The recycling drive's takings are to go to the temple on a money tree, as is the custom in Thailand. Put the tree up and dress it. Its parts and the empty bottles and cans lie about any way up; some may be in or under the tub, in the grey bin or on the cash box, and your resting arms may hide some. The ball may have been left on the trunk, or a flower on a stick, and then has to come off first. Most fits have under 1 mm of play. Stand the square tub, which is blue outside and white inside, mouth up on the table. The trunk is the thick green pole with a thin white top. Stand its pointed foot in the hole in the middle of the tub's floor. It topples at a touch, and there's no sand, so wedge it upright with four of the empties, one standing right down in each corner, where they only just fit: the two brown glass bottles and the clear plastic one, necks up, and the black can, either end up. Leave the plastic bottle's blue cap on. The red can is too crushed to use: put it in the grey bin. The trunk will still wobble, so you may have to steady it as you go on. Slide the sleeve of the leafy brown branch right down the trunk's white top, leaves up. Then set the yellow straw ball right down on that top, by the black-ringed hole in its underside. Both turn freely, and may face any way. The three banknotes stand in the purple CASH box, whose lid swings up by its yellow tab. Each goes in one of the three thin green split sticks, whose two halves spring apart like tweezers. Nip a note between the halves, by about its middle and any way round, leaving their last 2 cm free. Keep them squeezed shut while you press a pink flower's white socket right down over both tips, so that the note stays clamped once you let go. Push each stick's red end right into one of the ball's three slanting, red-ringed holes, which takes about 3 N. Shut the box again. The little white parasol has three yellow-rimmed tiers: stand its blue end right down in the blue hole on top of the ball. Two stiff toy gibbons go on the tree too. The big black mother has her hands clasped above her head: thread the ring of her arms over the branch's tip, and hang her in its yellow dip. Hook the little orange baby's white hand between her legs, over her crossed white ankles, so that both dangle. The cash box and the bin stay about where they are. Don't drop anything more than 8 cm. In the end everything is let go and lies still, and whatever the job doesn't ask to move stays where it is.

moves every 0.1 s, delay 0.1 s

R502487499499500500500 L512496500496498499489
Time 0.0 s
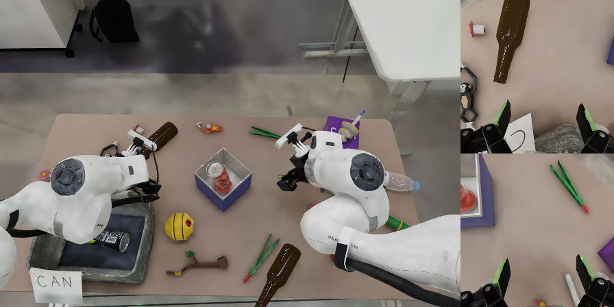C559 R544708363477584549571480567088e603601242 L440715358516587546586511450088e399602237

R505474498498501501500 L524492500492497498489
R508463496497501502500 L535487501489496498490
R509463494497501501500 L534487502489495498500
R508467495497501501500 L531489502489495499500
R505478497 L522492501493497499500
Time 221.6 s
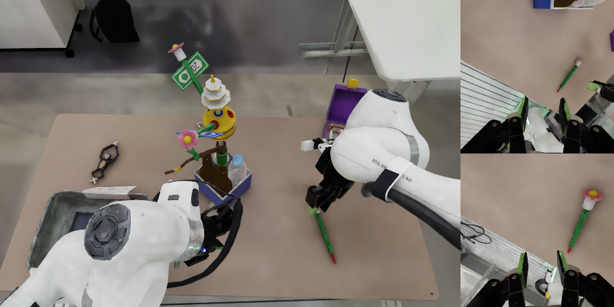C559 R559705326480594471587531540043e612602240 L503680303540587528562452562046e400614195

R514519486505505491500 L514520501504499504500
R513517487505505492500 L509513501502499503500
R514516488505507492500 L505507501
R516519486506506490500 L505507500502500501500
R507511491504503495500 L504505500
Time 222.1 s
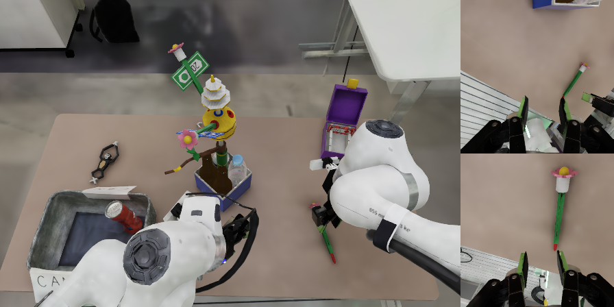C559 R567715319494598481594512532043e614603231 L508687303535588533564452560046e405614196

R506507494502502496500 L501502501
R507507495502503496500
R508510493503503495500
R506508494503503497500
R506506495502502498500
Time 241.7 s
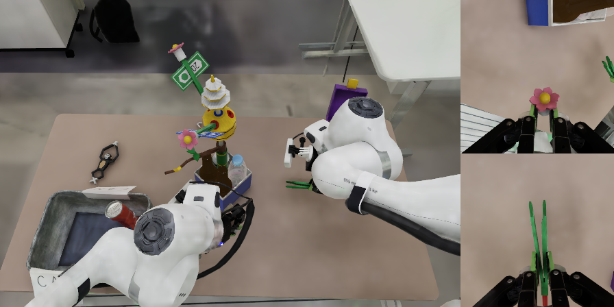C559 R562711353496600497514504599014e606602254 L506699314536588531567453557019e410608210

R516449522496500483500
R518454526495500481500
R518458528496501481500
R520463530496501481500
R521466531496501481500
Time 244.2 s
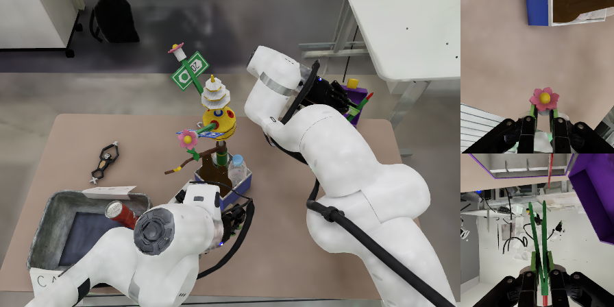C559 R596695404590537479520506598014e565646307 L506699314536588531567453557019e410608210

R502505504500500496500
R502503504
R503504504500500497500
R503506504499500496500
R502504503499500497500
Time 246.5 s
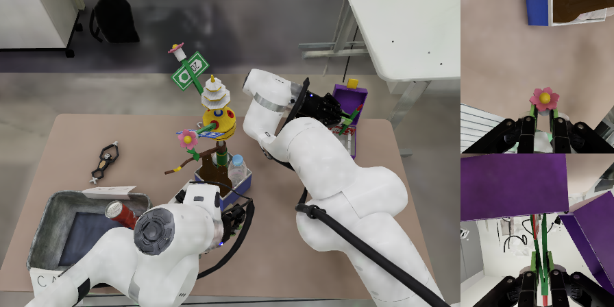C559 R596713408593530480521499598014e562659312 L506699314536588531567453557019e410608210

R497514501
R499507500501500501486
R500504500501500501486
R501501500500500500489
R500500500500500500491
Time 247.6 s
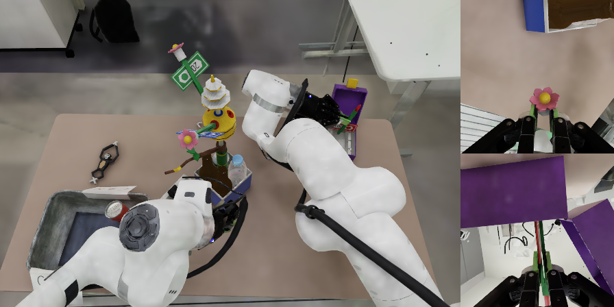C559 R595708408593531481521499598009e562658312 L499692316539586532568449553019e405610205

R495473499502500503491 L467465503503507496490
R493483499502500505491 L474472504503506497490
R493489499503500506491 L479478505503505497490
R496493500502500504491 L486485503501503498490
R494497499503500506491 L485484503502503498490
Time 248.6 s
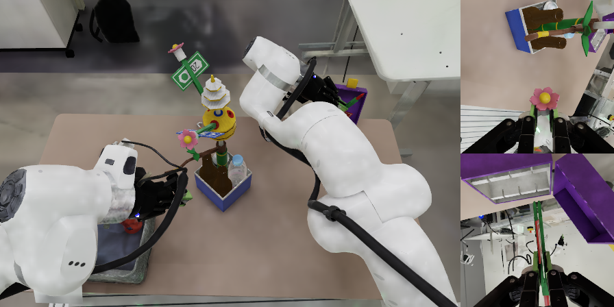C559 R588697408584552485522492597009e565644307 L478667321553578534569437536019e390616193

R485500499506500511491 L476473516504505496490
R492498497503501507491 L486484508502504498490
R493502499503501507491 L490487510503504498490e491497507
R491504502504501509491 L487483516505505497490
R486500500505501512491 L480476523505506495490
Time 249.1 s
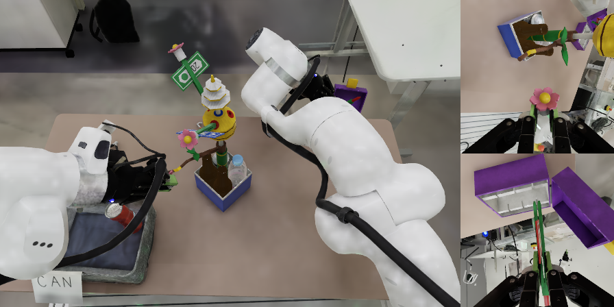C559 R582698409574567489525488596009e568638304 L469656328561571535568431524019e386616195

R492497498503500507491 L488487514503504498490
R492502499503500506491 L492489515504505498490
R489504500504501508491 L491486521506506497490
R486500499505502512491 L485480531506507494490
R493497498503501508491 L492489519503504497490
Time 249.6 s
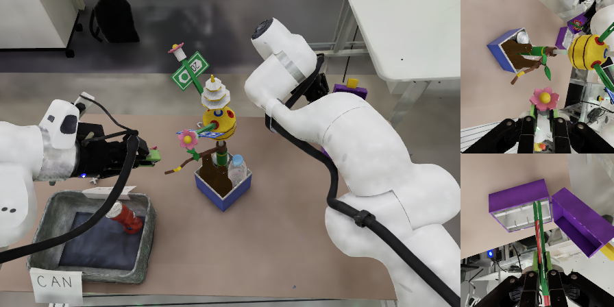C559 R576697409561579494529485595009e571632301 L461647338569564535565425510019e383613201

R493501499503501507491 L498491519504504497490
R488504501504501509491 L497489525507505497490
R485500500505501512491 L493487537508507494490
R494497498503501507491 L497494524504504497490
R493501498503501507491 L502495521504504496490
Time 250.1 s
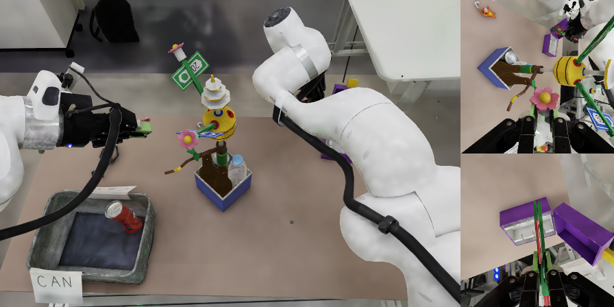C559 R572696409548588498533484593009e575626297 L459643351576556535560420498019e381608213

R488504501503501509491 L502494526507505496490
R486500500504501512491 L501495540509506494490
R494497498502501507491 L503499527505504497490
R492501498503501507491 L507498522505503497490
R487503500503502509491 L507499526507504497490
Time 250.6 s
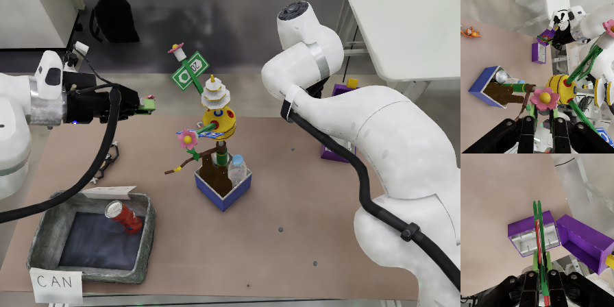C559 R566696409535594502537484592009e579622294 L460640363581547534554418484019e382605227

R485500499504502513491 L508503539508504495490
R493498498502501508491 L508504527504503497490
R492501499502501507491 L509501522504503497490
R488502500503501509491 L510502524506504496490
R485500500504502512491 L514508536507504495490
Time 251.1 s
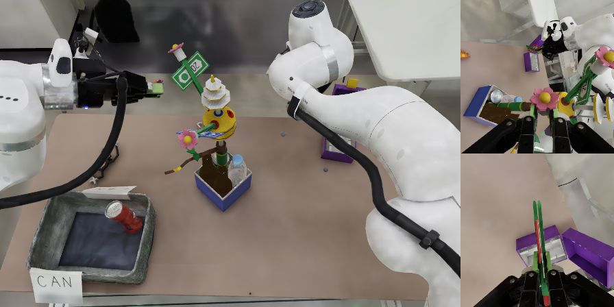C559 R560696410518598506543486589009e582619291 L463641377587537534547416471019e387603239

R494499497502501507491 L512508526505502498490
R492500499502500507491 L511503521505502498490
R487501501503501510491 L513504522506503496490
R486500500503502513491 L518512532507503495490
R494499497501501508491 L514511524504502498490
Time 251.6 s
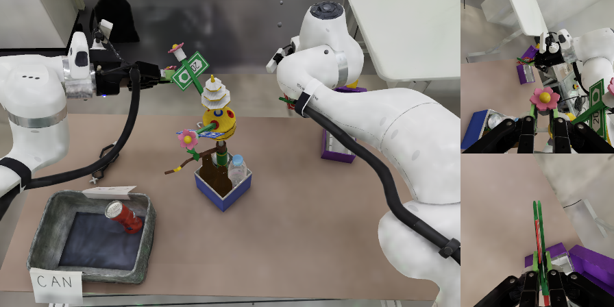C559 R555696410501599511548490587009e585616288 L471646391590528533540418460019e397603252

R491500499502500507491 L513505519504502498490
R487501500502501509491 L514505520505502497490
R486500499503502513491 L521515530506502496490
R493499498502501508491 L516514522504502498490
R492499499502500507491 L513507519504502498490
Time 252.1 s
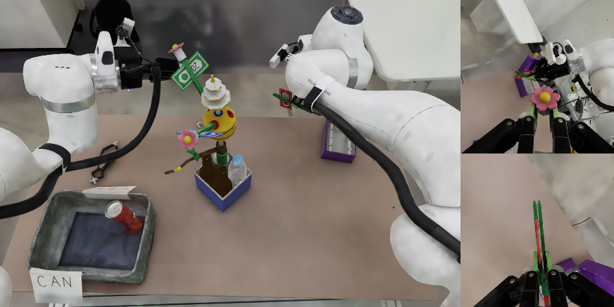C559 R550695410485598515551495586009e588613286 L480651402592522531535419452019e408607266

R487500499501501509491 L514507519505502497490
R485500500502501513491 L524516527506502496490
R493500499502501508491 L518515520504501498490
R491499498502501508491 L514508517503501498490
R487499499501501510491 L516507517504501497490
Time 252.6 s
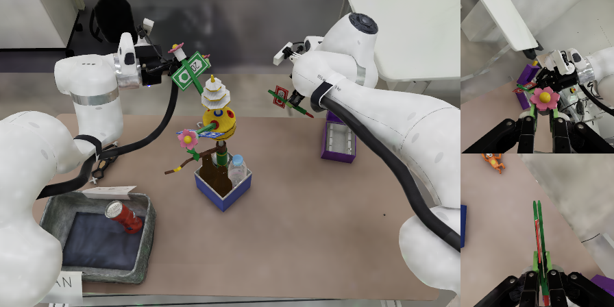C559 R545695411472594518553500585009e589612284 L487655410594515530530422445019e417613277

R486499499502501513491 L525518524505501497490
R493500500501500507491 L519517519504501498490
R490499498501500507491 L515509515504501498490
R487498499501501510491 L516509516504501497490
R487499500502501513491 L526520522505501497490
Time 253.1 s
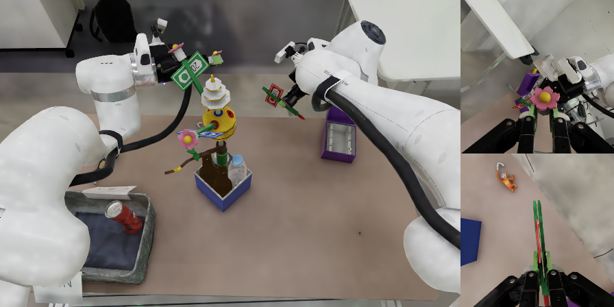C559 R539694411455587520555509583009e591612283 L496660419595508529525426438019e423621286

R493501499501501508491 L520517517503501498490
R489499499501501509491 L516511513503501498490
R486497499502501511491 L516510511503501498490
R487499499502500512491 L523519513503501498490
R494500498501500506491 L516516510
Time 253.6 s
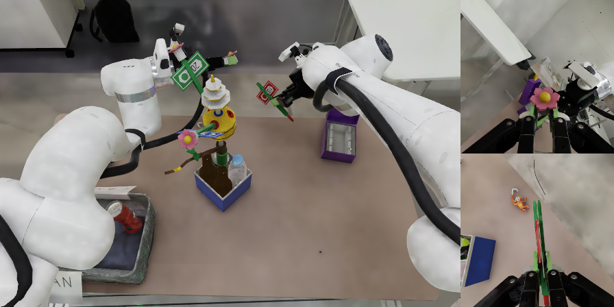C559 R534694411440576523554517582009e592611283 L508669426596503527521429433019e427630294

R490498499501500508491 L508508503502500499490
R488498500501501510491 L506507498
R489500500501501511491 L509513496
R492501500500500507491 L508512498
R490498499501500507491 L505506499
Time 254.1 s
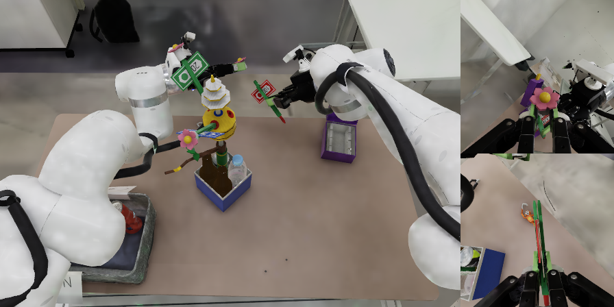C559 R529693411430567525552524582009e592612284 L512673426596501527520430431019e430635296

R491498500501500507491 L503505500
R492499500501500508491 L503506500
R492500499500500507491 L503506500
R491499499500500507491 L503506499
R494499499500499505491 L502505500501500499490
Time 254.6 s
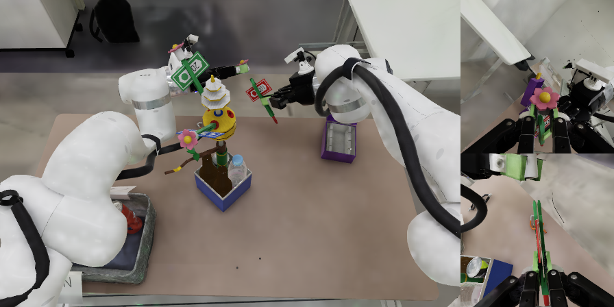C559 R525692411422557526550530581009e592612285 L513675425596501527520430431019e430635296

R497500499 L501504500
L500503501
R498499500 L500502501
R498500499
L500502500
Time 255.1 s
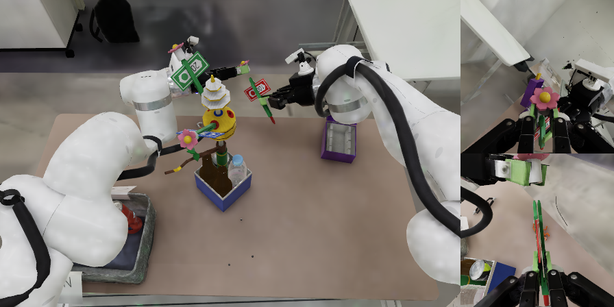C559 R525692411421556525548531582009e593613286 L514675425596500527520431431019e430635297

L500502500
hold
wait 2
L502505497499499499490
L504510493499498497490
L503508494499498497490
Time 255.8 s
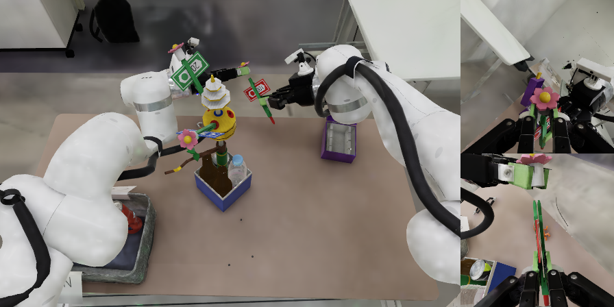C559 R524692411421556525548532582009e593613286 L514678424596499528519430432019e431635297

L502504495
L502501496
L504505495
L505506494
L503503497
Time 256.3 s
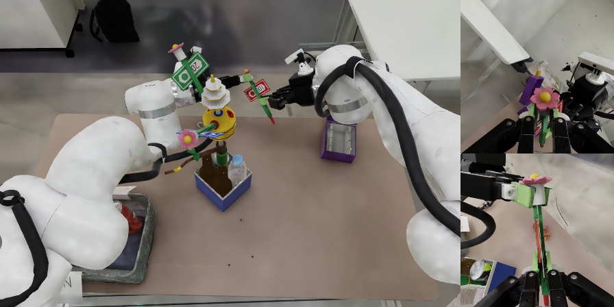C559 R525693411421556525548532582009e593613286 L516680422596498529519429432019e431635296

L502503497
L503503496
L504504495
L504504496
L503503496
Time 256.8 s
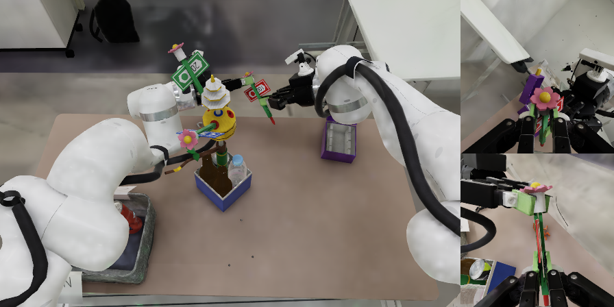C559 R525693411421556525548532582009e593613286 L517682421596498529519429432019e432635295

L503503497
R499498501 L503502497
R499498501 L503502497
R499498501 L503502497
L503503496
L503503496
L503503497
L503503497
L503503497
L503503497
L503503497
L503503497
L502502498500500501524
L501500499500500501524
L501500499500500501524
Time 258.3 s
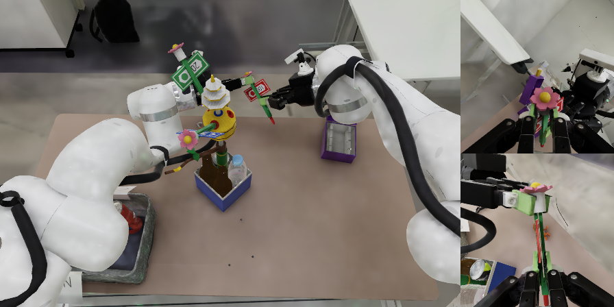C559 R524691411420555525548531582009e593613286 L517682421596498529519429432027e432634295

R503505498 L499498501500500500516
R504506498 L497498502500500500507
R502502500 L498498501
L490499498
L481499496
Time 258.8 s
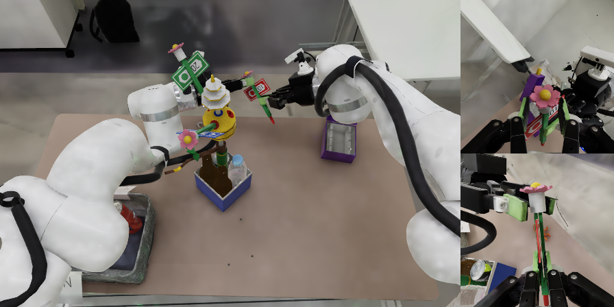C559 R524692411421556525548532582009e592613286 L517682421596498529520429432043e431633295

L471499492
L468499490
L479490489503503500500
L491481489505507501500
L496473487508511502500
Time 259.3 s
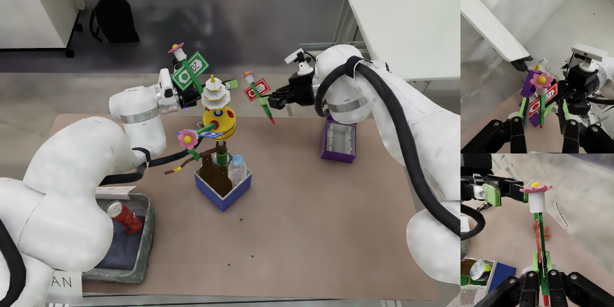C559 R524692411421556525548532582009e592613286 L506678416597497525516432428043e426628293

L492471484509513502500
L491480488506509501500
L491482486507509501500
L493480480510512501500
L492484486507509500500
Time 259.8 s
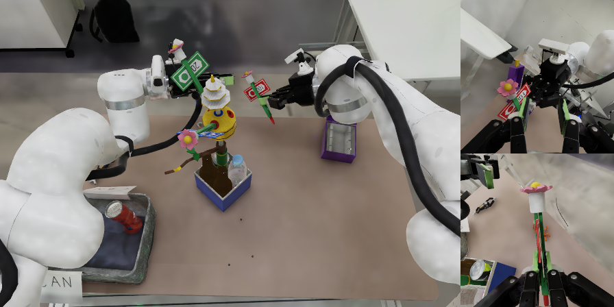C559 R524692411421556525548532582009e592613286 L504668408600498506504443418043e423627293

L488487487506508500500
L492488479509512499500
R500488497501498503491 L488484473511515500500
R499475495502495505491 L483486475511514499500
R499463493502492508491 L487495477509513498500
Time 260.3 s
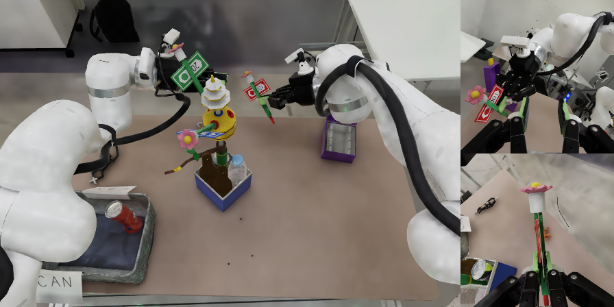C559 R524688410418553523544532584009e593612285 L497659396598498482483460410043e419627294

R499463493502491508491 L492498481508511498500
R498466492502491508491 L491499484507510499500
R498466491502492508491 L490499482507510498500
R498464490503491509491 L490501481508510497500
R499467491503492508491 L491503484507509497500
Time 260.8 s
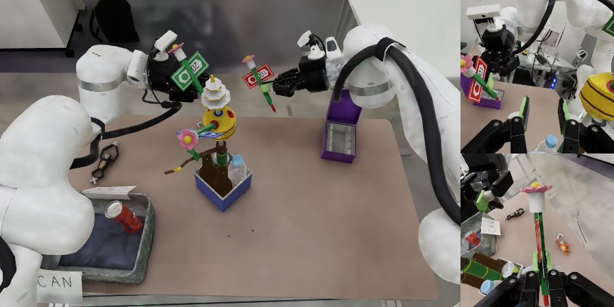C559 R523671406410541513528533590009e596611284 L494658387594498465466472410043e417629297

R499469491502491509491 L491505484507510497500
R497468488503490510491 L490505482508512497500
R498473491502492509491 L492507485506510497500
R499474490503493510491 L492509486507510496500
R497470486504490512491 L491511483508512495500
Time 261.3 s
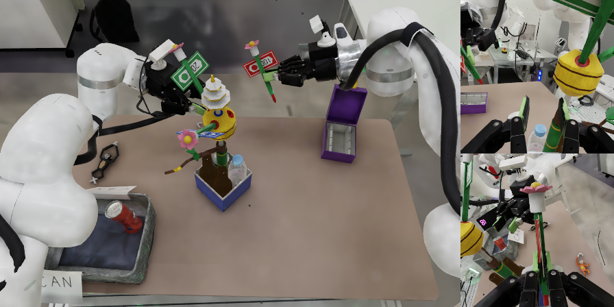C559 R522655400403524499507531595009e599612285 L489661377585498447447488416043e416634301

R498477490502493509491 L492509488506509497500
R500481491502493508491 L494509493505508497500
R496476485504491512491 L494509489506509496500
R496470482505489515491 L495511490505509497500
R500475484504490515491 L496508496503505497500
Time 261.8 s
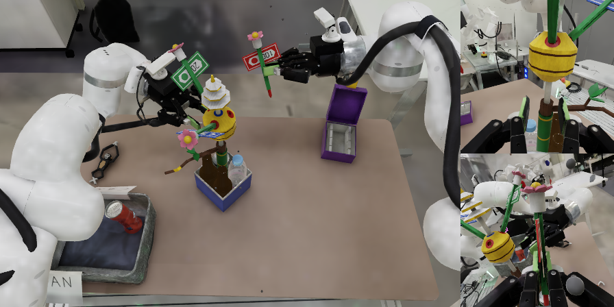C559 R521643393401507485487525596009e600613287 L487666371575500434434499425043e416639305

R497479482504490515491 L497501499
R496481482504490515491 L498500499
R498483482504491515491
R499484483504491516491
R498486483504492516491
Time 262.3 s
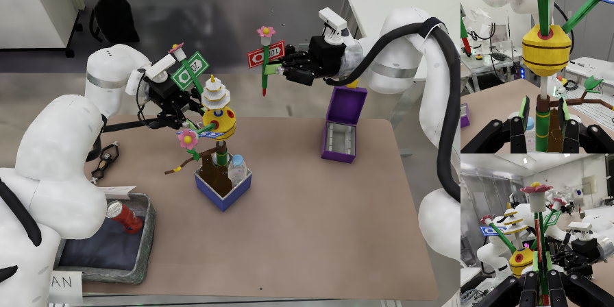C559 R520632383408479466464510593009e600616292 L486668370573499432432502427043e416641306

R497488482504492516491
R498490483504492516491
R499491483503492516491
R499494485503492517491
R499494485503493517491
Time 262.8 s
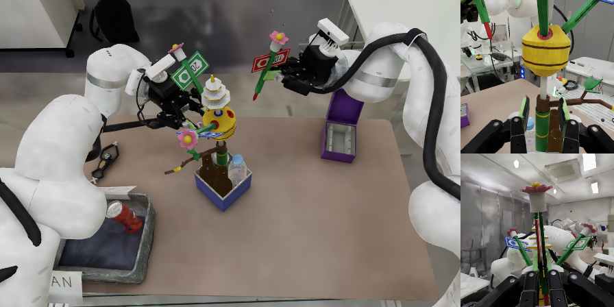C559 R519627373424457452451491587009e600621298 L486668370573499432432502427043e416641306

R499495485503493517491
R500496487502494516491
R499497492501496510491
R499498494501497508491
R501496493502497509491
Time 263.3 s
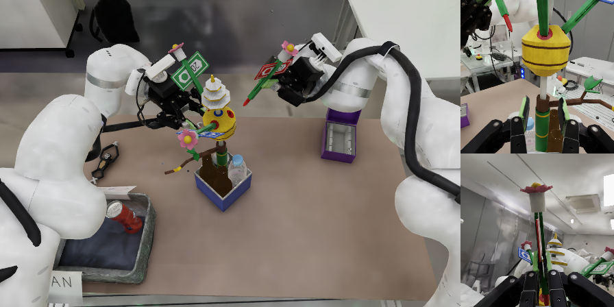C559 R518626368439442445447478582009e598626304 L486668370573499432432502427043e416641306

R500498492501496511491
R499501497500498507491
R500499496500498508491
R501496494501497510491
R499499492501495512491
